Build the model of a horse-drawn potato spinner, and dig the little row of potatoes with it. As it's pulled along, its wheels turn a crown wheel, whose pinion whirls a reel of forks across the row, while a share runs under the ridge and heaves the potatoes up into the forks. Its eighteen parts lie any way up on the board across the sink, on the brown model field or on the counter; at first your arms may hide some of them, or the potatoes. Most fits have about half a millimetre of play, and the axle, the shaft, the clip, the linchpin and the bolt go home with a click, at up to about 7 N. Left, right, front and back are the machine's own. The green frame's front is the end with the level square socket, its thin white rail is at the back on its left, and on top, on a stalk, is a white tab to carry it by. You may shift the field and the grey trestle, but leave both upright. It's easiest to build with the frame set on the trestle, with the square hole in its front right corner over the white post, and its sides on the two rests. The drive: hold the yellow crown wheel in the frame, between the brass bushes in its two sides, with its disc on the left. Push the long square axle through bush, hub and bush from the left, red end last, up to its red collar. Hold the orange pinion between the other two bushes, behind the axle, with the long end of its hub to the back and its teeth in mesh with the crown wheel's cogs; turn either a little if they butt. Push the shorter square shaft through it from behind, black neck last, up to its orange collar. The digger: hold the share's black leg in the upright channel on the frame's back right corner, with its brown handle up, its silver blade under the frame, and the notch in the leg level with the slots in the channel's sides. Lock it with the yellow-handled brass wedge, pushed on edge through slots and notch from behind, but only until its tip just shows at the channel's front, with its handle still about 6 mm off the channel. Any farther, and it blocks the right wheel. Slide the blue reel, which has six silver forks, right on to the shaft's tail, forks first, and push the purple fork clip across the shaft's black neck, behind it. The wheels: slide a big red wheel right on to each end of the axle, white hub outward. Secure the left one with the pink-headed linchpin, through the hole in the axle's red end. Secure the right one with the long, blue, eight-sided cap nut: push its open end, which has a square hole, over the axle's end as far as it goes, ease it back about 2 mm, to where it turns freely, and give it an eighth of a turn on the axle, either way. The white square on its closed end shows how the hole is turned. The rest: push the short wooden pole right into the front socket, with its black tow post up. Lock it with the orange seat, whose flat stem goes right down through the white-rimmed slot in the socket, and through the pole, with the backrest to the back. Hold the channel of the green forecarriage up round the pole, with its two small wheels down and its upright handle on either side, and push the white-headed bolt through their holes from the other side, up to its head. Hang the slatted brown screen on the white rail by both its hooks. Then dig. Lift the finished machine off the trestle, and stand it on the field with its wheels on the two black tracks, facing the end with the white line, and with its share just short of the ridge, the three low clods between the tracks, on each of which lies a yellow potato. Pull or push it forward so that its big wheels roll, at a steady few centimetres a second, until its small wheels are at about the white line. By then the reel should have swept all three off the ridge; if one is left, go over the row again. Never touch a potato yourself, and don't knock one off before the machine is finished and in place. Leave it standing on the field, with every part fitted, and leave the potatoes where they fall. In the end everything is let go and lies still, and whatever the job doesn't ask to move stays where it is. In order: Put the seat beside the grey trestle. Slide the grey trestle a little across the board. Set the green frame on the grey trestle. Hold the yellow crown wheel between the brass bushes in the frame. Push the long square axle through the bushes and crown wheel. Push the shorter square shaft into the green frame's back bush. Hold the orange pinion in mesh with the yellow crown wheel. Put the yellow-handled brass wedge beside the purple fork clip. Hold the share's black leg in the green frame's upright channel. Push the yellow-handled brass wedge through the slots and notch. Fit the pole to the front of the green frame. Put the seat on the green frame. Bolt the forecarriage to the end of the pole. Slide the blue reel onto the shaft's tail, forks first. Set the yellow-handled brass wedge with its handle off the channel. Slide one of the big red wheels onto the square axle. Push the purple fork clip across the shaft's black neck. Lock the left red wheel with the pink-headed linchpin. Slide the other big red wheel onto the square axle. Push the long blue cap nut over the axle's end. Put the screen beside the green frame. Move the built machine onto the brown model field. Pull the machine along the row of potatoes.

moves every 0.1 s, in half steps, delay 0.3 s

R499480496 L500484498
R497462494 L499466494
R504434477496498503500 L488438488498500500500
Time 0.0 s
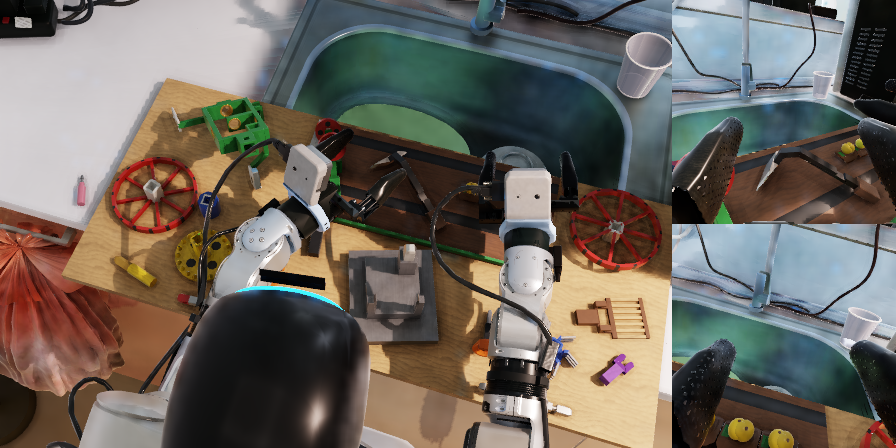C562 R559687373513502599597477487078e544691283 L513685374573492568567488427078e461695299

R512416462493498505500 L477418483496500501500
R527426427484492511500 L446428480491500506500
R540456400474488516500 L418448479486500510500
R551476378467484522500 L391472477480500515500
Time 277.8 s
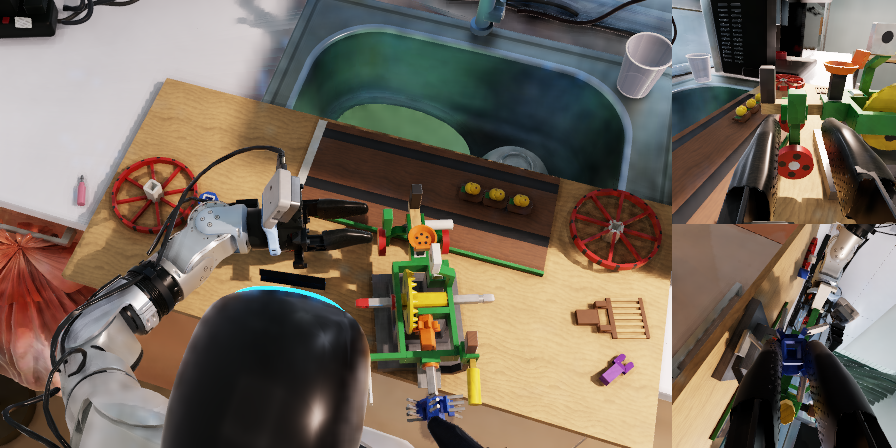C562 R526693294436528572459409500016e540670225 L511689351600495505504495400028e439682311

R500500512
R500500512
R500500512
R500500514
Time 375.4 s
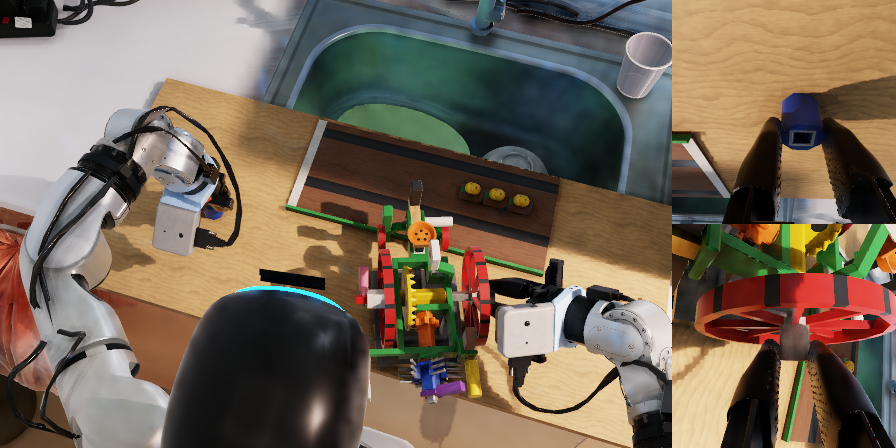C562 R543694329435559548496435576018e571665263 L461709367509597524404502528025e439652322

R496500501 L498504498
R490500500 L498504498
R486500500 L498504498
R484500499 L498504498
R484500499 L498504498
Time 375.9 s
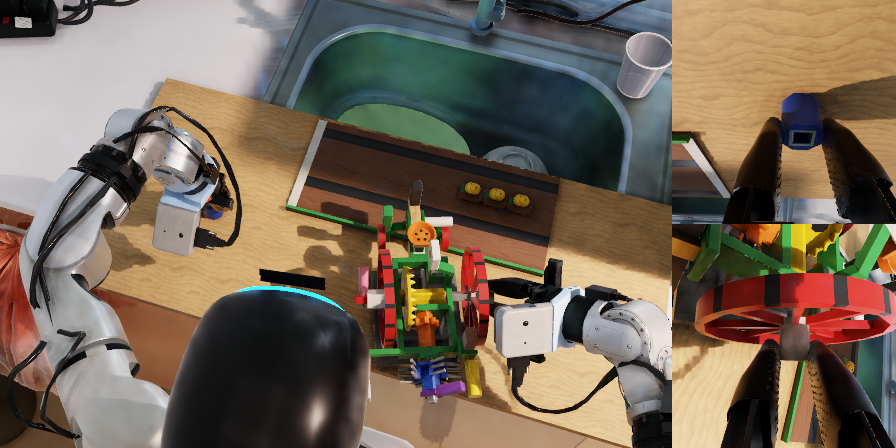C562 R542694329435559548496435576018e571665263 L461709367509597524404502528025e439652322

R488500500 L498504498
R490500500 L498504498
R488502500 L498504498
R486502498 L498504498
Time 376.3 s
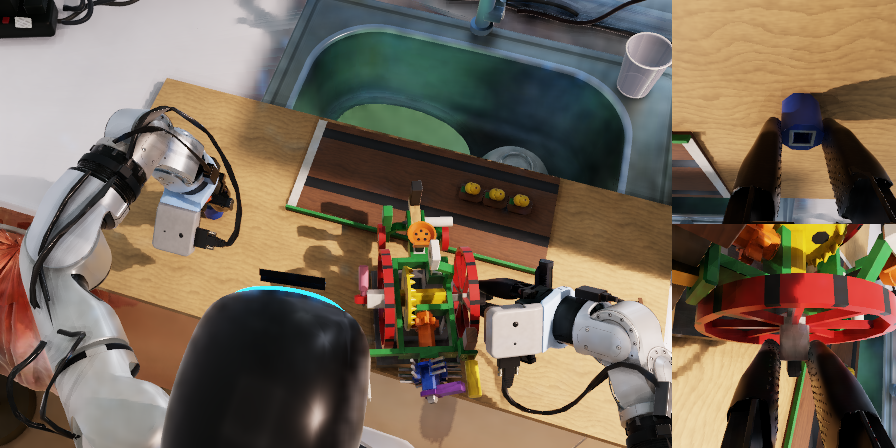C562 R540694329435559548496435576018e571665262 L461709367509597524404502528025e439652322

R487504496498500500490 L498504498
R489504496 L498504498
R493504497 L498504498
R498504498 L498504498
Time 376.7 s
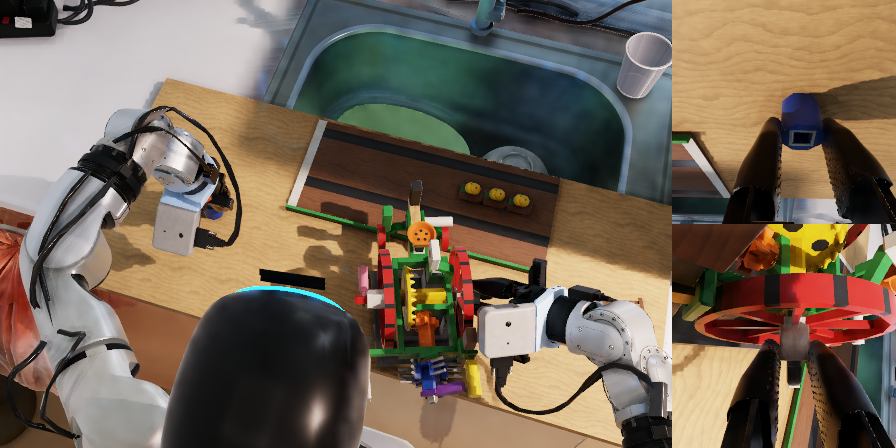C562 R538694329436559548496434575018e571665262 L461709367509597524404502528025e439652322

R498504498 L498504498
R498504498 L498504498
L498504498
L498504498
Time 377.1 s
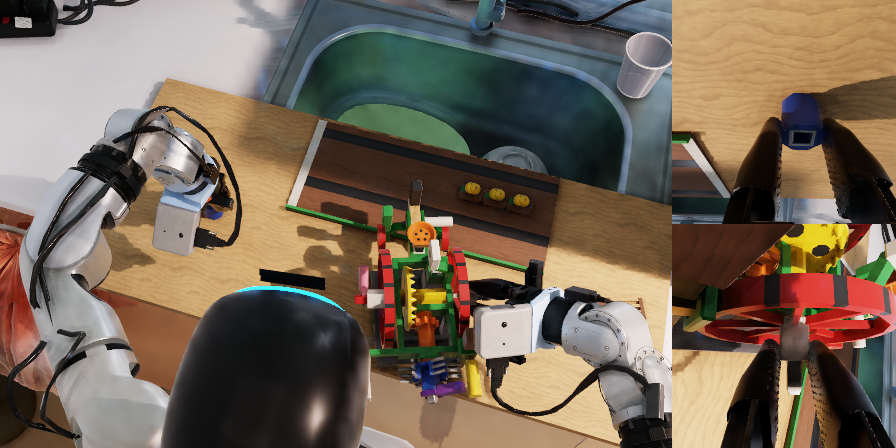C562 R538694329436559548496435576018e571665262 L461709367509597524404502528025e439652322

L498504498
L498504498
R500500498 L498492498
L500482498
R500500498500500500516 L510456496499502496490
R500500498500500500516 L524434496502504489490
R505494495502500500512 L555424489508512476490
